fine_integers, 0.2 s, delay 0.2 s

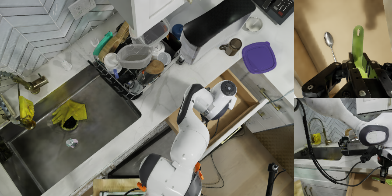R 537 -322 224, 1 3 -100, 95 31 2, 22. Camera 256 -7 1642, 21 0 -98, 0 -100 0
53698,-32222,22431,-18379,-25298,-480,2167

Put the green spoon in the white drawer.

52770,-33794,15431,-15401,-27401,-229,0
